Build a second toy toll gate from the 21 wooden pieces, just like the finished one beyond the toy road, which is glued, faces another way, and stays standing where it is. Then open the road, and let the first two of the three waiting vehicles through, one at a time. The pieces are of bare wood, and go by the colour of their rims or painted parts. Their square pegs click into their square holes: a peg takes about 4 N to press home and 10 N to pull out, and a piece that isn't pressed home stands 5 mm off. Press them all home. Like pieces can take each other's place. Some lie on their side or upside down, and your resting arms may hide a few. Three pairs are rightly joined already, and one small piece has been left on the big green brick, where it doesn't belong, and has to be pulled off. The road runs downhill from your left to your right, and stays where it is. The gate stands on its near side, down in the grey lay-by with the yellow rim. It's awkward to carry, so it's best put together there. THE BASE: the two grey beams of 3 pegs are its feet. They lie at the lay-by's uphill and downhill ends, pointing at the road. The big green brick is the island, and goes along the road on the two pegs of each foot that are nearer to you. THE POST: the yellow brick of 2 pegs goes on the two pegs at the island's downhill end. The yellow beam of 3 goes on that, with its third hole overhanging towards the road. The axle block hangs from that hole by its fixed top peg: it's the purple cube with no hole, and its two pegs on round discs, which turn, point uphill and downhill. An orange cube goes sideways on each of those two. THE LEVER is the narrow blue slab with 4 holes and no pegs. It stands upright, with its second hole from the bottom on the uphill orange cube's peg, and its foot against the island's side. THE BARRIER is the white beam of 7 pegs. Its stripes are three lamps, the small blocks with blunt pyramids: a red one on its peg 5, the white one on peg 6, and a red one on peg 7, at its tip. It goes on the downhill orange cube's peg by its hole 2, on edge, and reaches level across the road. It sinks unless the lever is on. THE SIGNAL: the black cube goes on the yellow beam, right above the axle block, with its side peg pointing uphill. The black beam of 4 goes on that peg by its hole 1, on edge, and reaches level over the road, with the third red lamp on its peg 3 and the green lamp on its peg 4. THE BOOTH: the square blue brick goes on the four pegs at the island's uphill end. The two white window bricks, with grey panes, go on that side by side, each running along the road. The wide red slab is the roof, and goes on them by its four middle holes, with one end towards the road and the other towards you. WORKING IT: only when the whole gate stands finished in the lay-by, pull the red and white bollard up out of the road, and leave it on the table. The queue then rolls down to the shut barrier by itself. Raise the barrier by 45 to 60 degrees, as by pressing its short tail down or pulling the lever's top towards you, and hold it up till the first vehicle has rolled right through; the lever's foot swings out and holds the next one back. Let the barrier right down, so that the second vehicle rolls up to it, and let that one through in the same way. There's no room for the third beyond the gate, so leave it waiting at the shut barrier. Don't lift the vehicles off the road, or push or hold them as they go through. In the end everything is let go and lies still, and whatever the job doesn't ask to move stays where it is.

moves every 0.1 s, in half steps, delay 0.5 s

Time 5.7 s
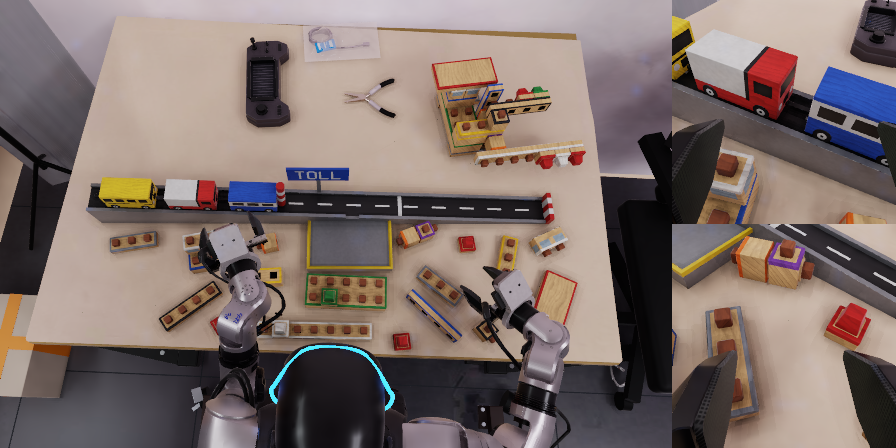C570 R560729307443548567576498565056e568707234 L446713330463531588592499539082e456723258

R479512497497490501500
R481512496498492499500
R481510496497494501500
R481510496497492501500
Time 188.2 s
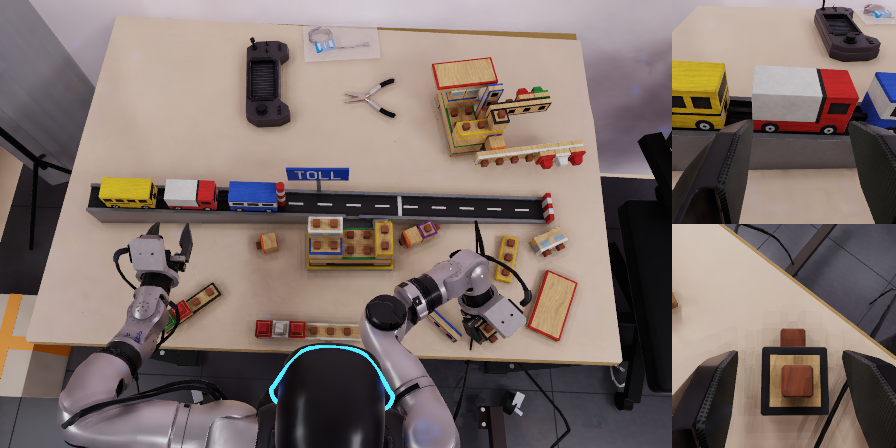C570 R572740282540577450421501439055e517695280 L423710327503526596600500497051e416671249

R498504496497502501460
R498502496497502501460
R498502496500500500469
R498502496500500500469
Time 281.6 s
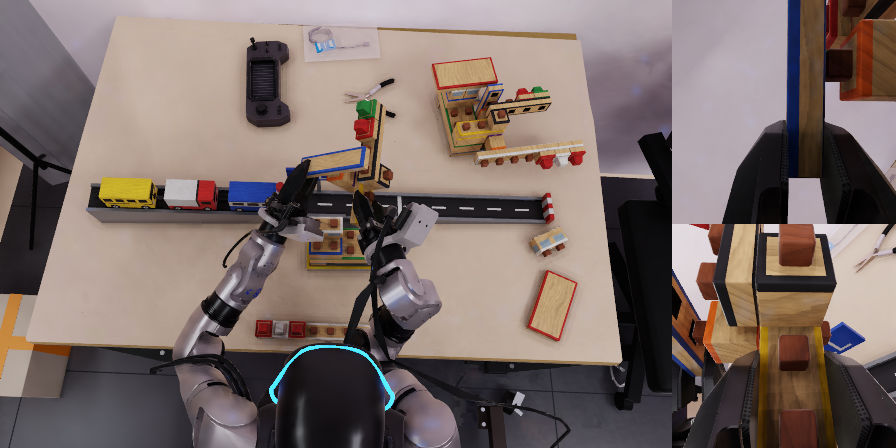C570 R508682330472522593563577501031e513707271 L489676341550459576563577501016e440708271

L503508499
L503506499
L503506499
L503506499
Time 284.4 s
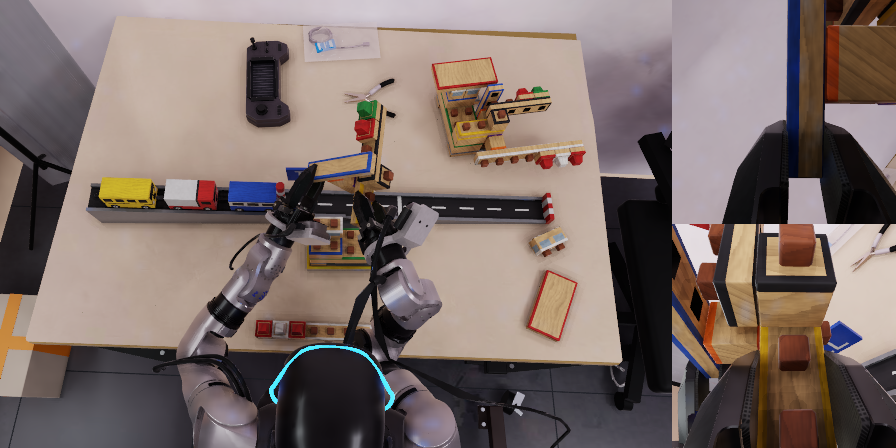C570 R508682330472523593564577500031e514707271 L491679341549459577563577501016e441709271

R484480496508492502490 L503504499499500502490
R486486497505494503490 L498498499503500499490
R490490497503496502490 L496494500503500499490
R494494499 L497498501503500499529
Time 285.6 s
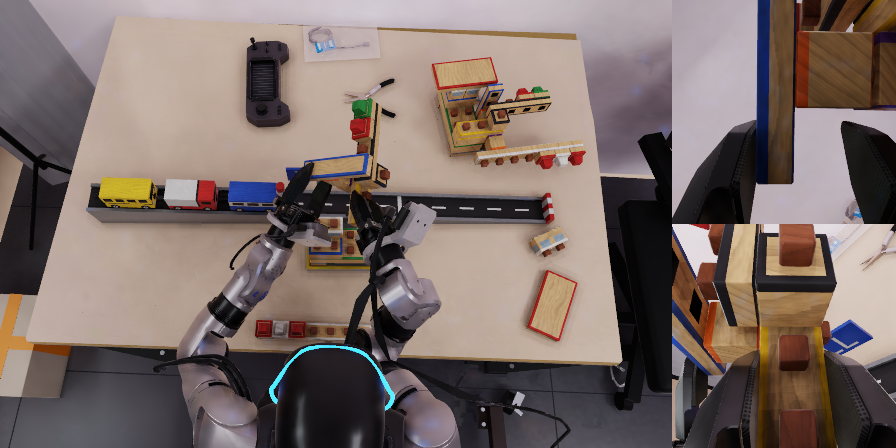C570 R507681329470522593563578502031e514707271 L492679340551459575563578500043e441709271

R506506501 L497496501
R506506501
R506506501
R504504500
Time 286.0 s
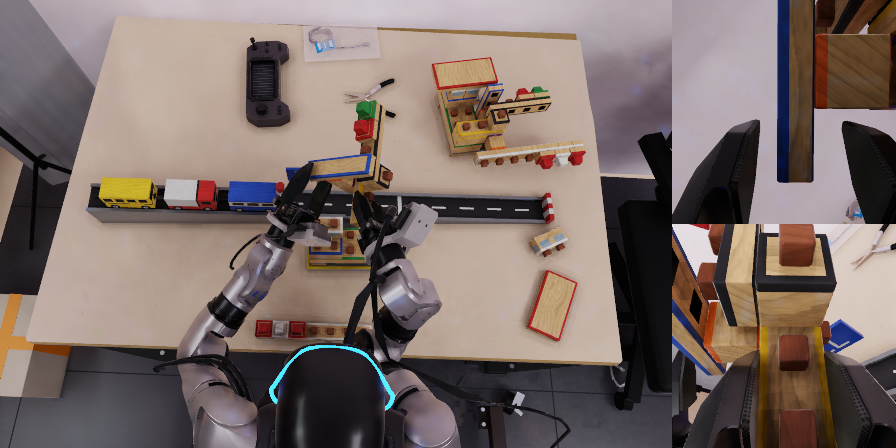C570 R508682330471524593563578500031e515708271 L492679340551459576563578500044e441709271

hold
hold
hold
hold
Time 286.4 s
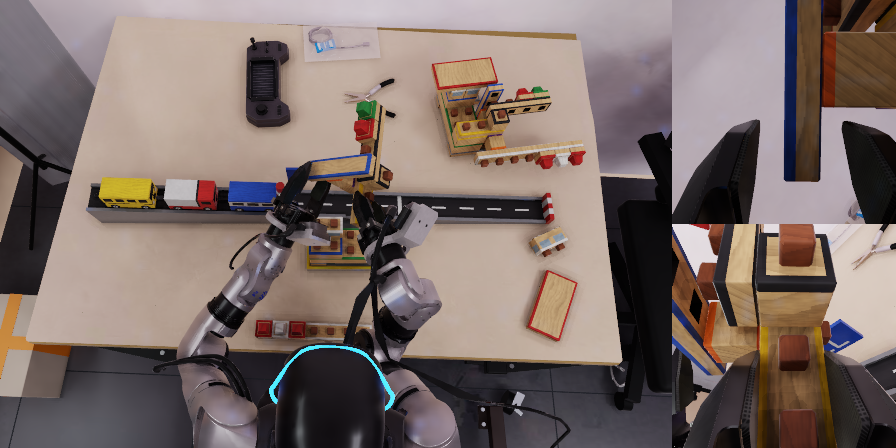C570 R508683330472524593563577499031e515708271 L491679340550458576563577501044e441709271

R513508501504498489490 L480514482498498496500
R527518502508494482490 L461528464492496493500
R522516501508492482490 L464528463492498493500
R522518501509490480490 L456522468486494485500
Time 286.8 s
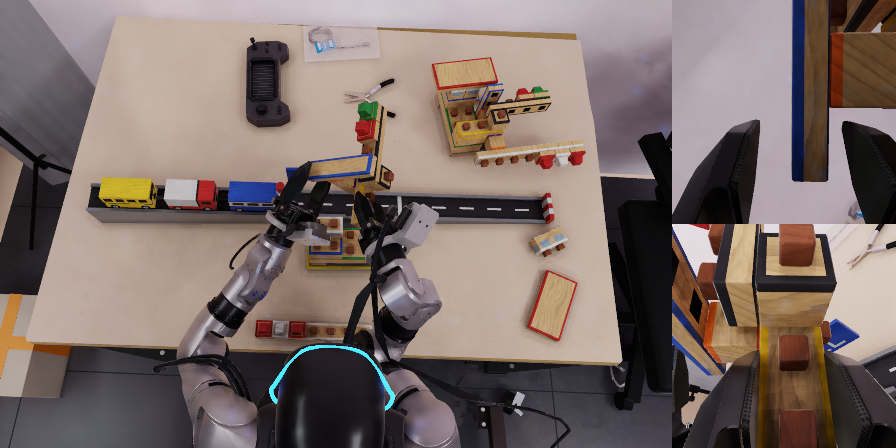C570 R508683330472525593563577498031e516709271 L491679341550458576563577501044e440710270

R536524502509494475490 L442528472480490479500
R530522501507494479490e556518491 L453524478482492483500
R519512499512488479490e558516487 L460522486479492481500
R523516500513488477490 L456524493474490476500
R531522502514488471490 L448534493468488472500
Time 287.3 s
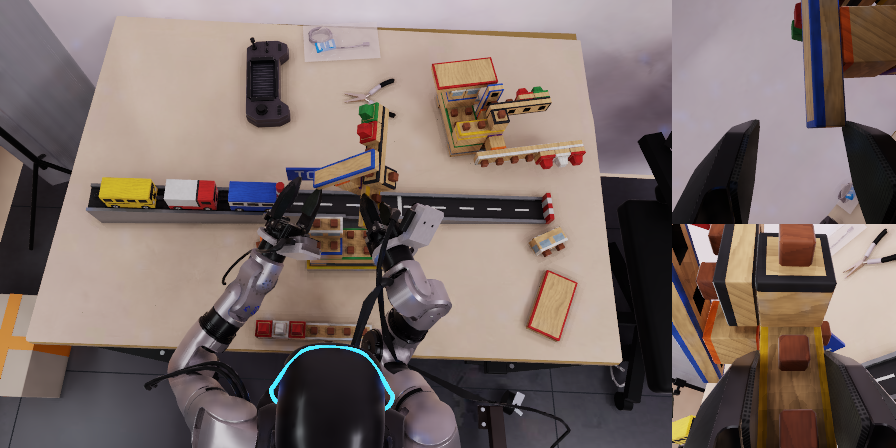C570 R512685330471523593571570505031e522711271 L485684335547461579566575498044e436712263

R538524501515488470490 L449534492468488472500
R545522503516490468490e577508466 L449536492466488471500
R546522501515492470490e584506458 L449538492466488471500
R521502507504500472490 L449538492466488471500
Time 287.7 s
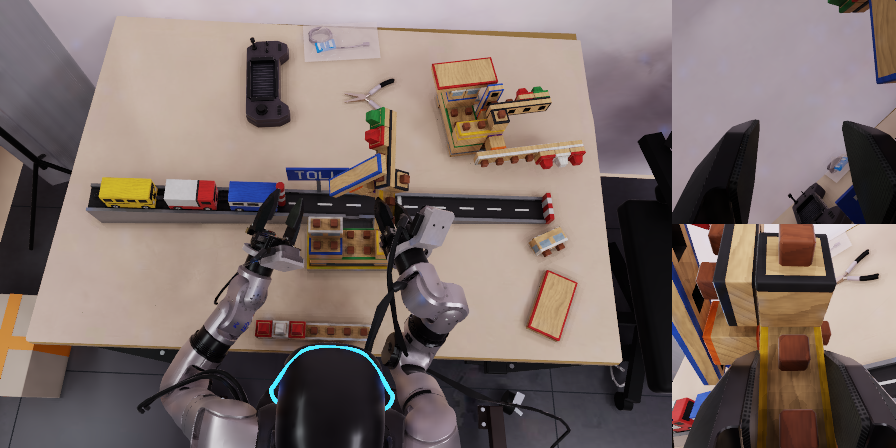C570 R519689330471522593581557512031e532713269 L476688332537467587575566493044e434714256

R497480512494508474490 L449540492466488471500
R487492515485514473490 L450540490466488471500
R493524512479516472490e496476528 L450542490466490471500
R495544513477518471490e506484513 L450542490465490473500
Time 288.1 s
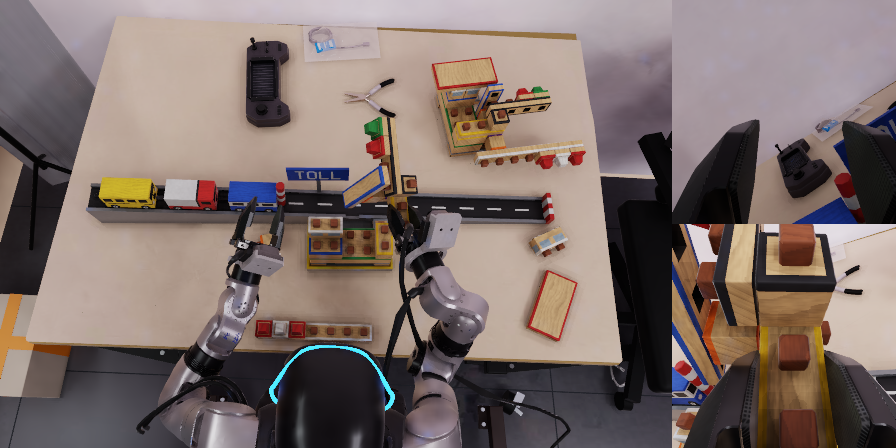C570 R526696330469522592590537522031e541714267 L467694331524478595586550489044e433716250

R492540514479518472490 L450544490463490472500
R488542514483516477490 L456540489467490474500
R496544511486514480490 L465538489472492477500
R503540511490514485490e501502498 L473534491476494482500
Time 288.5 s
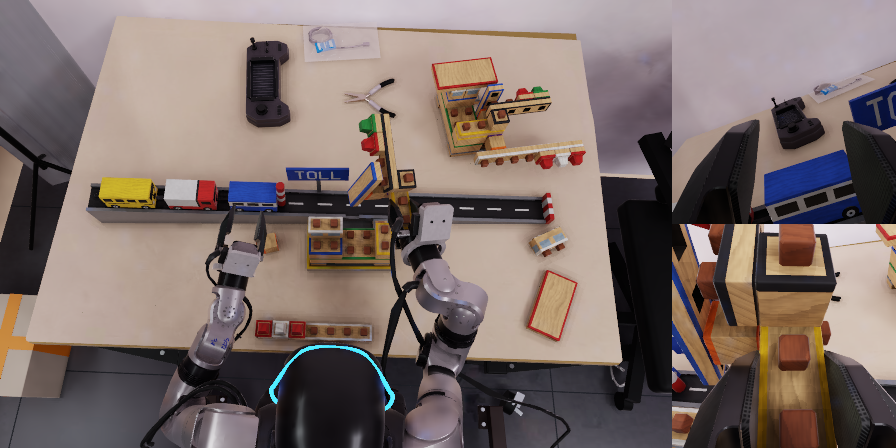C570 R524695333478533592596522515031e543710270 L457699330514493599594532489044e433717247

R508530509494512490490e505500499 L479528493482496487500
R508524507497510494490 L483526493484496488500
R508518507498508499490 L485524494485496489500
R509512505500508500490 L485522494485496489500
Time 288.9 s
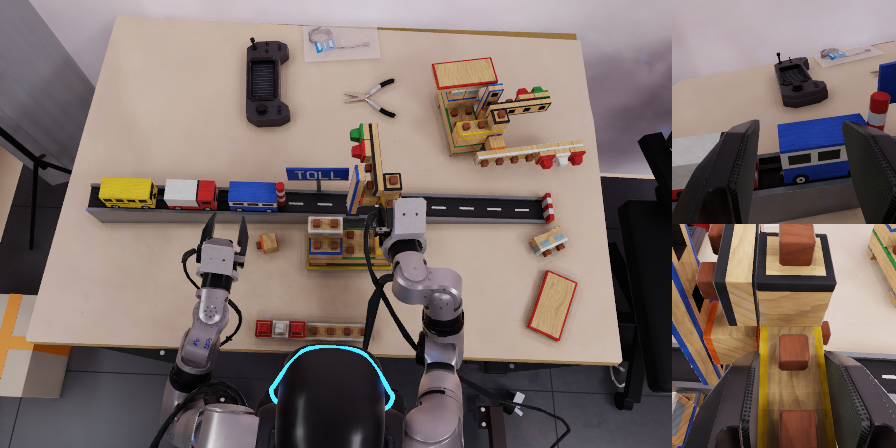C570 R520704334490546588599507508031e542709271 L449704328507509599598515492044e434717245

R510510506502508501490 L486522497486498492500
R509508505502506501490 L489522496486498492500
R509508505502506501490 L489522496488498493500
R510508506502506501490 L489520496489498491500
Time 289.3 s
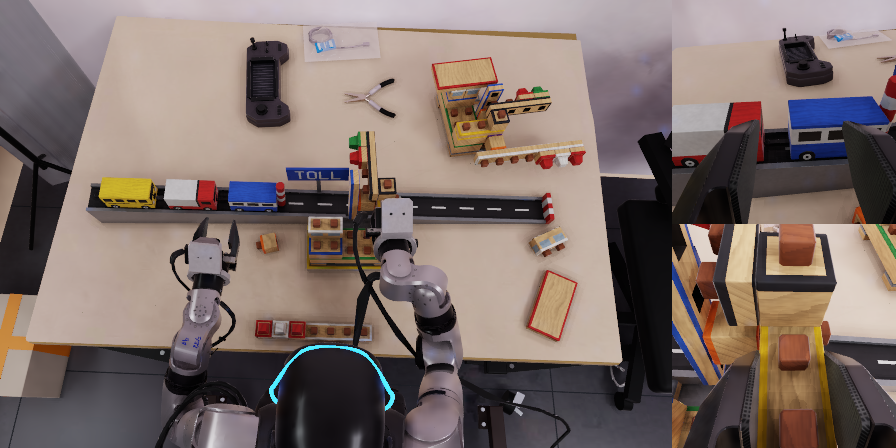C570 R520710335496551586600501504031e542710271 L445706328505517598600508494044e434718245

R511502504503506502490 L493518496490498494500
R511496504503506502490 L498514496493500496500
R513490505503506502490 L501514498
R513488505503506502490 L504512498
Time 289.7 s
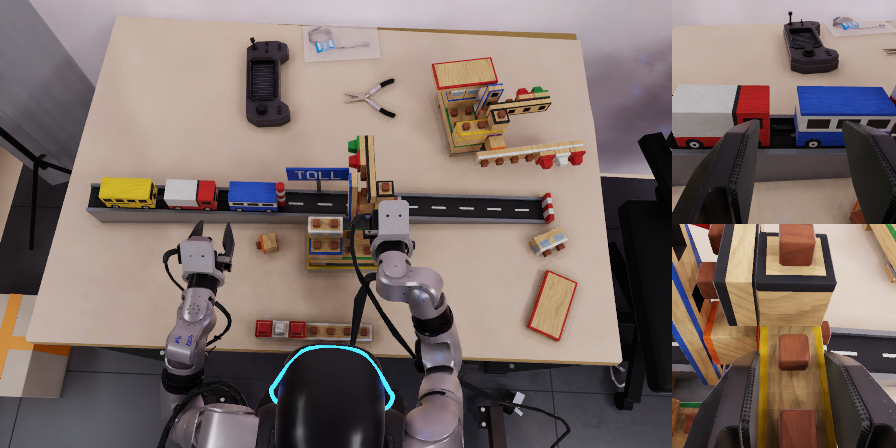C570 R519713335497552586600500504031e542711270 L443708327504522597600503496044e434718246

R513488505503506502490 L502512497
R513488505503506502490 L504512498
R510488506503506502490 L504512498
R507492504 L503508499
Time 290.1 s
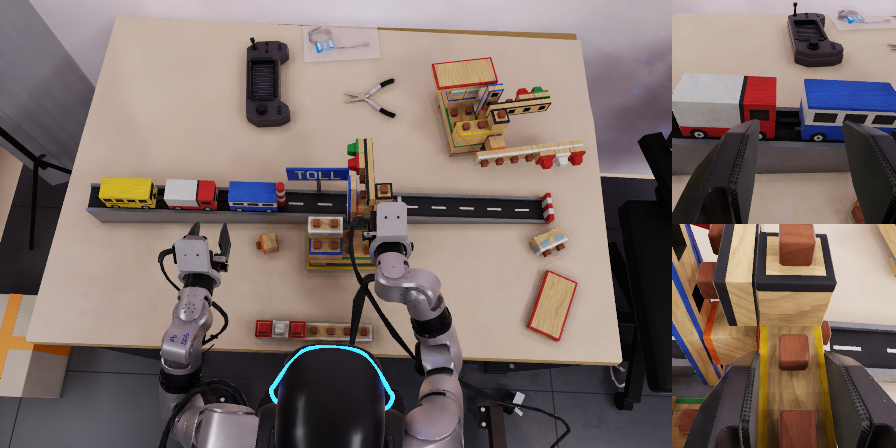C570 R519715335497552585600499503031e542711269 L441709327503524597600501497044e434717246

R503496502 L501506498
hold
hold
hold
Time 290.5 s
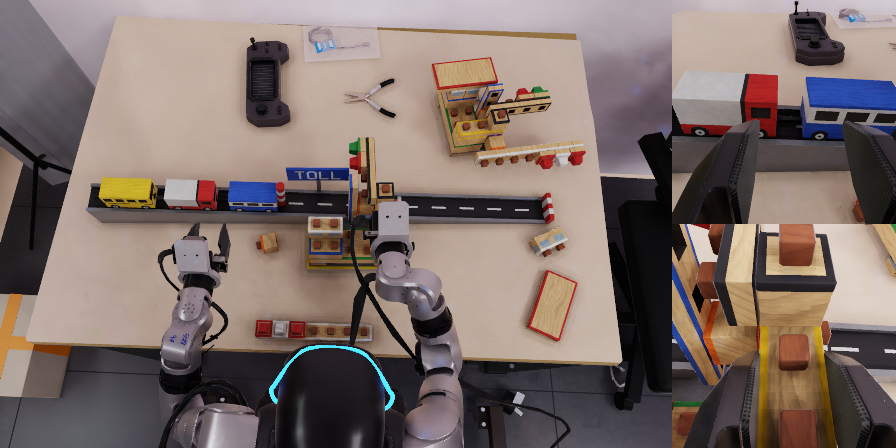C570 R520714335498551586600500502031e542711269 L441709327503525597600500497044e434717246

hold
R500506500
R500512500
R500512496
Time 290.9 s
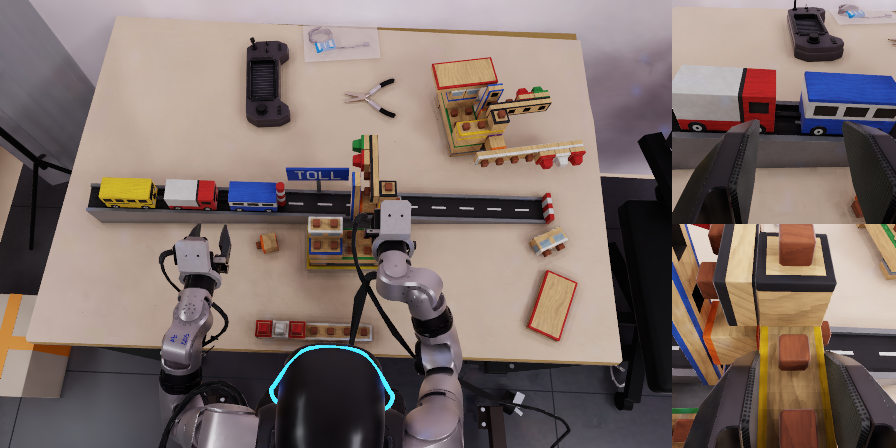C570 R521714336499551586600500501031e542711269 L441710327503526597600500497044e434718246

R499508490
R498504483
R497504477
R495504476
R497502485
R497502485
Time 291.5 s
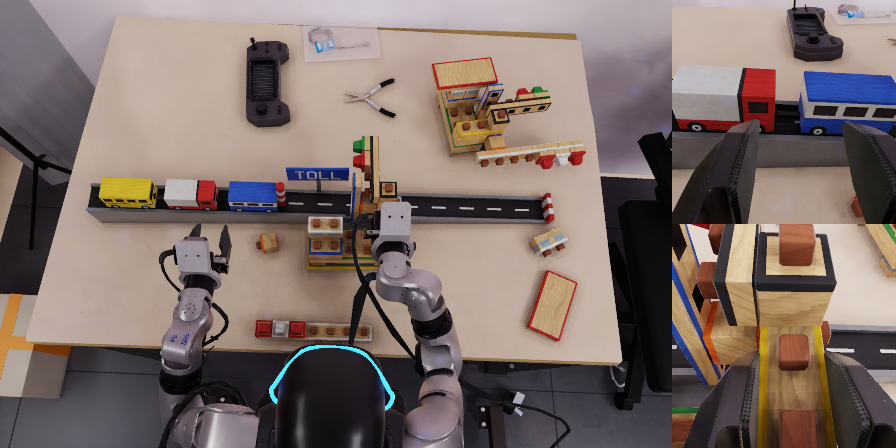C570 R521715335500550586600501500031e542712268 L441710327503526597600500497044e434718246

R498504483
R496506479
R497506482
R495506488
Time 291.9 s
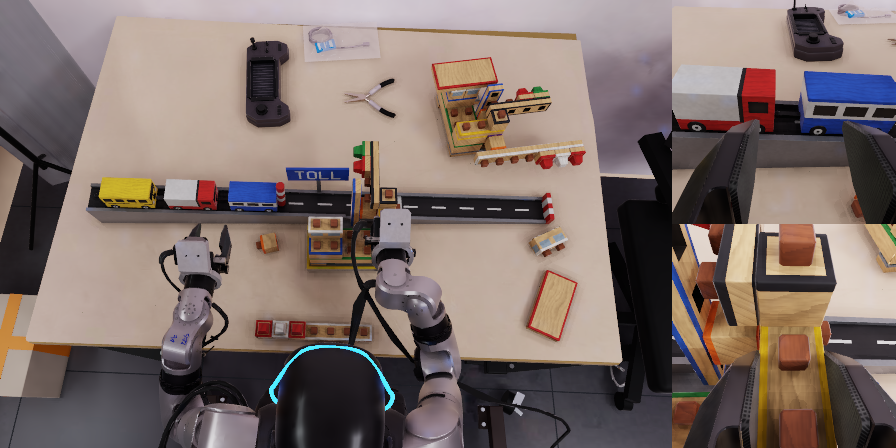C570 R521715332500550587600500500031e542714267 L441710327503526597600500497044e434718246

R497506494
R498506496
R498506496
R498506496
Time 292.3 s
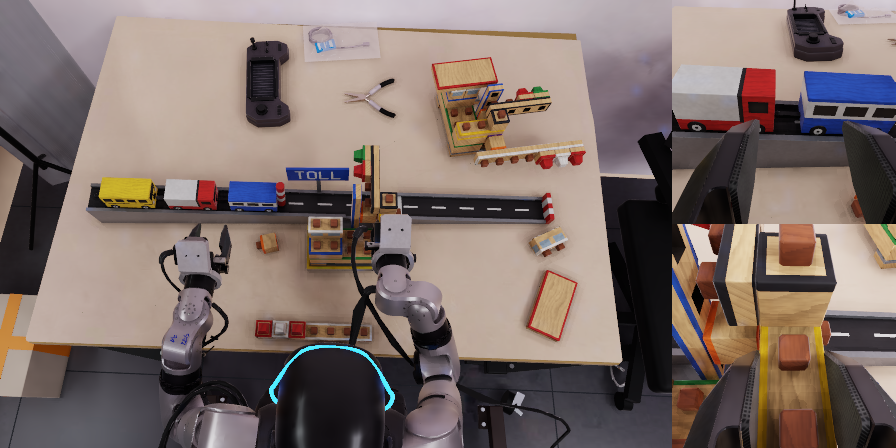C570 R521715330500550587600500499031e541715266 L441710327503526597600500497044e434718246

R498506496
R497504498
R498504499
R498504499
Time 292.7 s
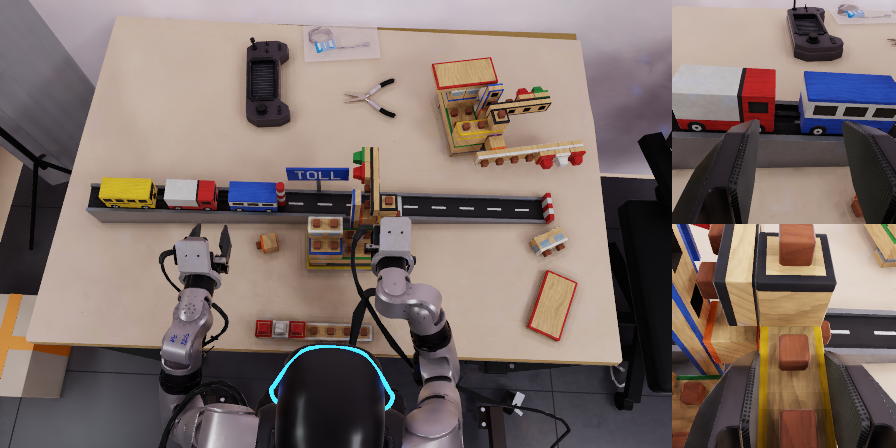C570 R521715329500550587600500500031e541715265 L441710327503526597600500497044e434718246

R498504499
hold
hold
hold
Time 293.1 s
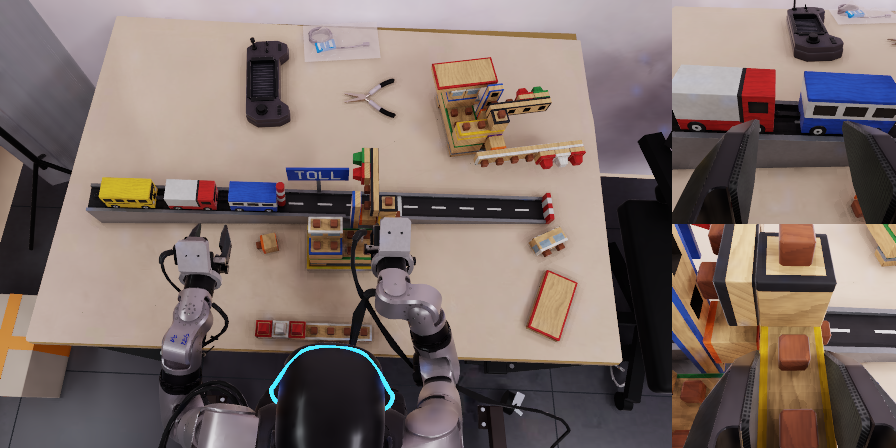C570 R521715329500550587600500500031e541715265 L441710327503526597600500497044e434718246

hold
hold
R498502499
R499502497
R499506497
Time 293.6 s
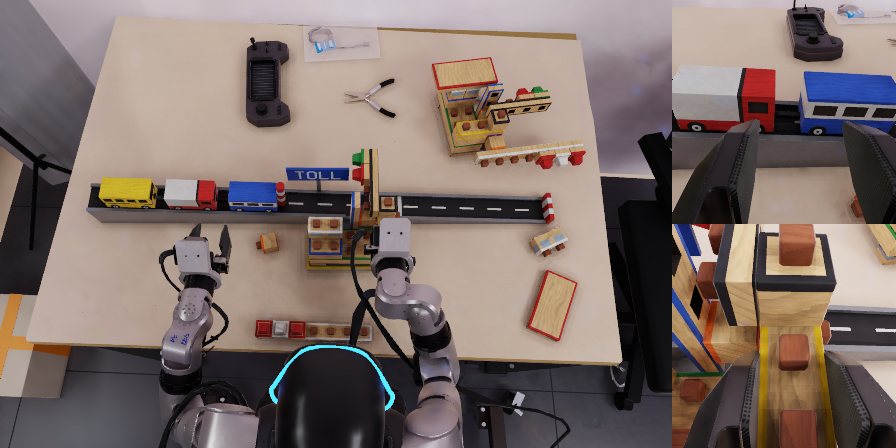C570 R520715329500550586600500500031e541715265 L442710327503526597600500497044e434718246

R498510499
R499510502
R499510502
R499512502
R501508503
R501504503
R502504501
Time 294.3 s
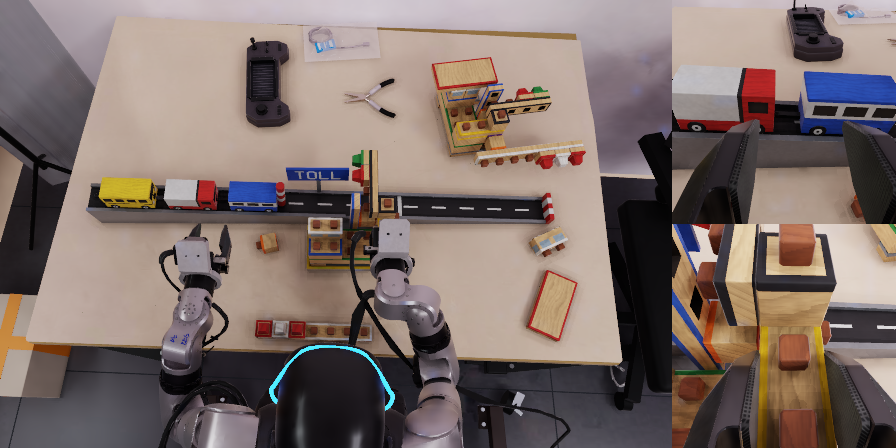C570 R520716329500550586600500500031e541716264 L442710327503526597600500497044e434718246

R500504500
R500504500
hold
hold
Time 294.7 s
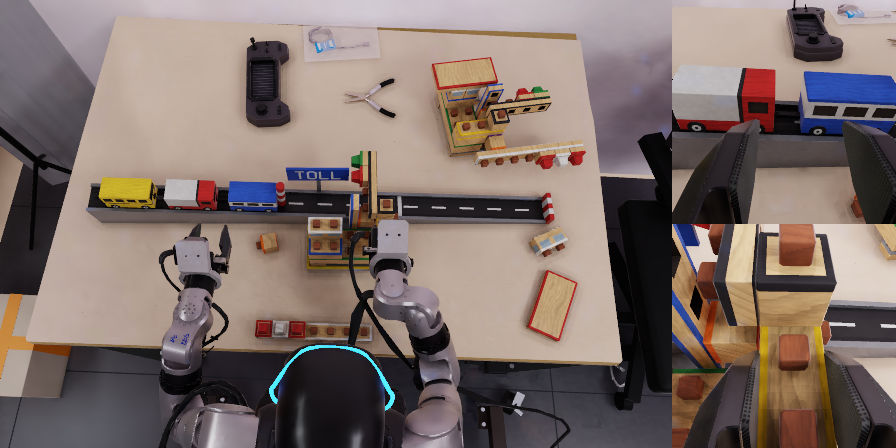C570 R520717329500550586600500500031e542716264 L442710327503526597600500497044e434718246

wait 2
R501514498494500499490
R500522496491500499490
R503526495489500498490
R502526492490498497490
R502528492490498497490
R503530490489498496490
R504534489489498496490
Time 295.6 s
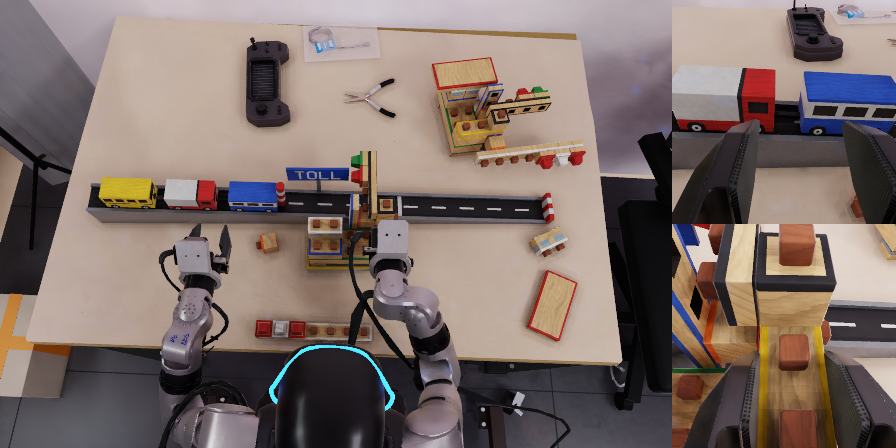C570 R520718329500551586600500500031e542716264 L442710327503526597600500497044e434718246

R504536489487498495490
R504536489487498495490
R504534489487498495490
R504534489489498496490
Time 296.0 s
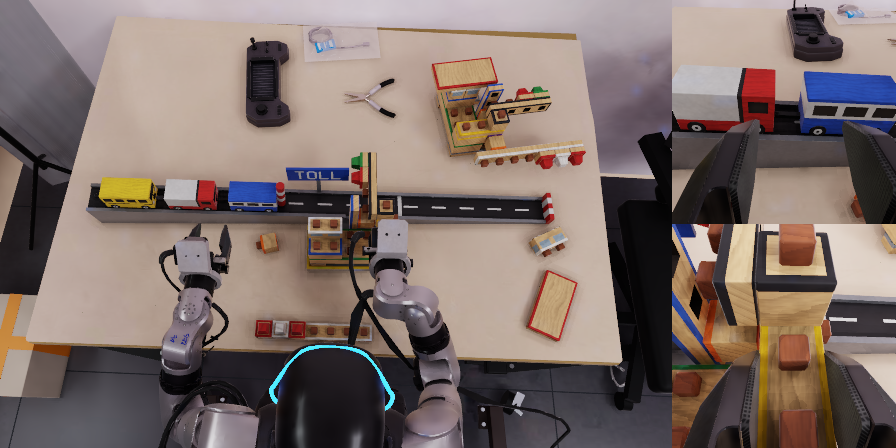C570 R520719329500552586600500500031e542716264 L442710327503526597600500497044e434718246

R504534489489498496490
R504534489489498496490
R504534489487498495490
R504534489487498495490
R504534489487498495490
R504524493490500497490
R502512497496500500490
R501502498500500500490
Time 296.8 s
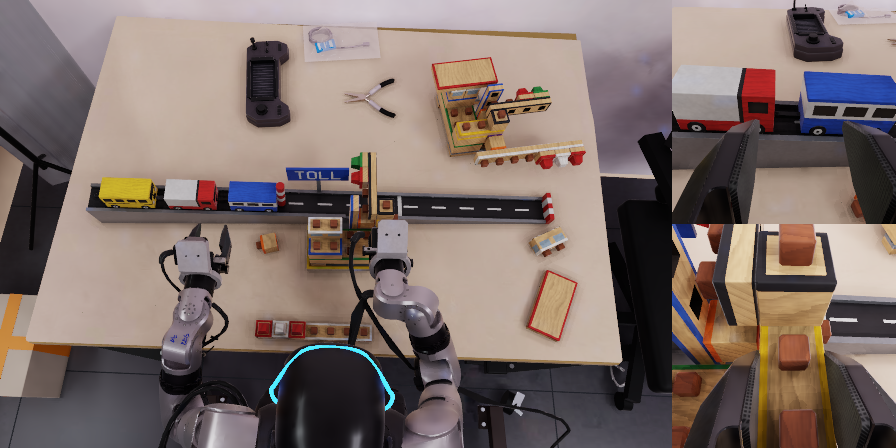C570 R520719329500552586600500500031e542716264 L442710327503526597600500497044e434718246

R499492502502500501490
R499496502502500501521
R499498502500500500521
R499496502502500501517
R502496501
R503496502
R503496502
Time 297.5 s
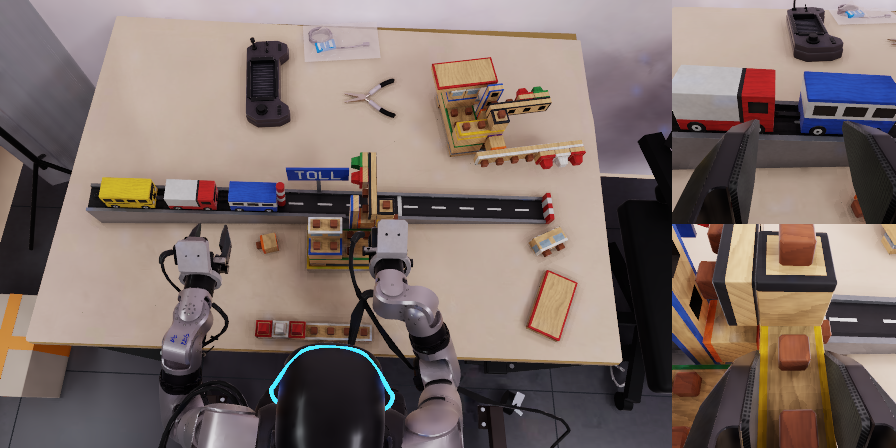C570 R520719329500552585600500500034e542716264 L442710327503526597600500497044e434718246

R503496502
R502496501
hold
hold
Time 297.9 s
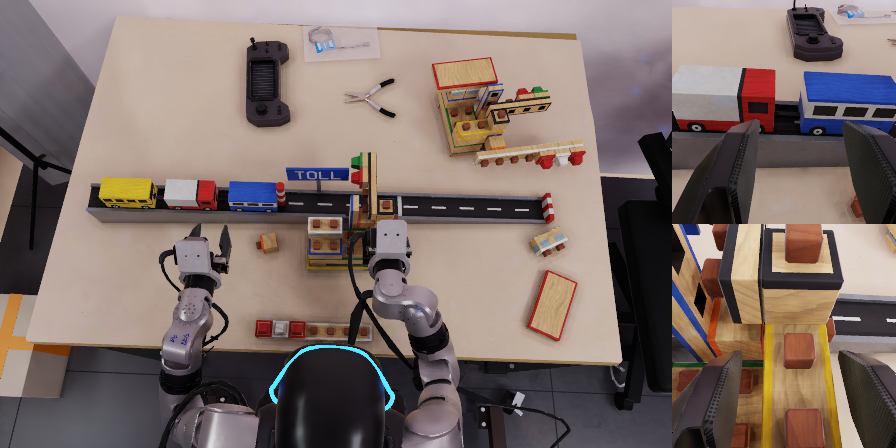C570 R519719329499552585600500501051e541716264 L442710327503526597600500497044e434718246

hold
R507480500 L520522498493492500522
R513460498 L540546495487486499522
R512450495502498501500 L552558493482484499513
R533462491506498501500 L552558493481484501500
R553474489509500501500 L555560492480484502500
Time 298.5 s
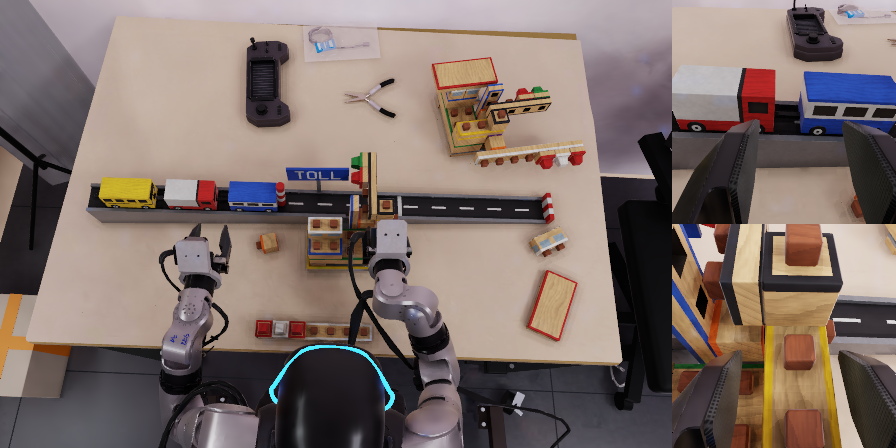C570 R519719329499552586600500501051e541716264 L442710327503526597600500497044e435718246

R564480488512502500500 L555558492480484502500
R563488487512498503500e563496458 L555560492480482502500
R570496487513500501500e569496445 L558562492478482501500
R573496489515502502500 L557558493480484502500
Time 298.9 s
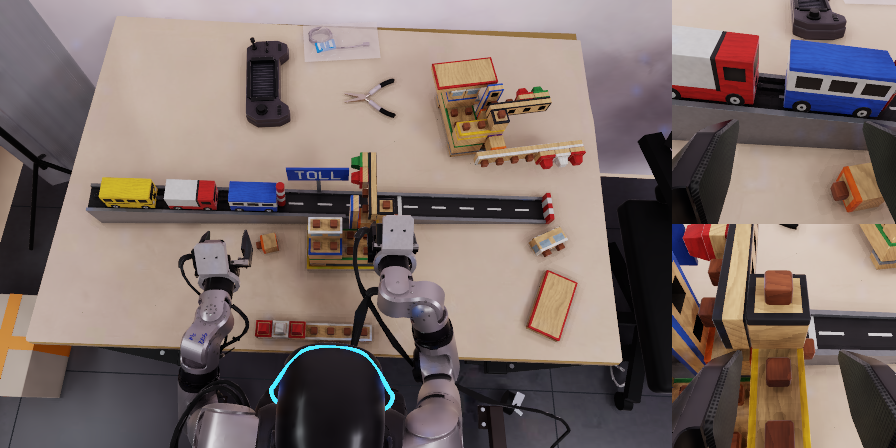C570 R523711329500549587600500500051e543714265 L449719326495535594600497506067e442722247

R569492491519500504500 L539534497489492503500
R576490493518502501500 L521512500
R573490493518504501500 L512498503
R550490497513504501500 L511498502
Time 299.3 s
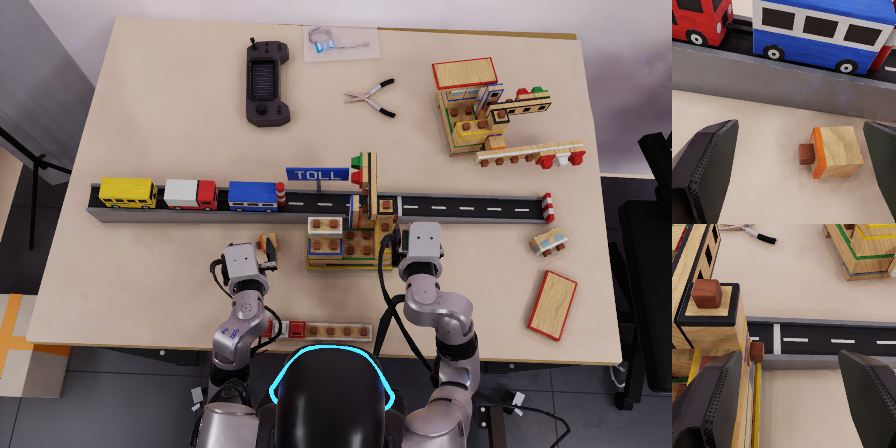C570 R536710326502544590600499499051e552714259 L458730324485546587598498518067e452725248

R543490497512504500500 L511498502
R541492496509502501500 L511498502
R544496495507504500500 L508498502
R540498498507504500500 L506498501
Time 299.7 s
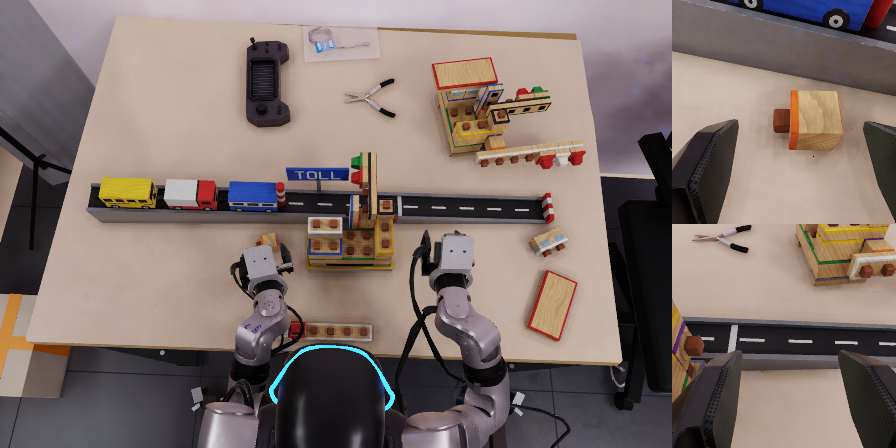C570 R548710324501536593600500499051e560713249 L461734323480550584597500523067e458726248

R536498498505504499500
R533498496505504499500
R530498496
R530498496
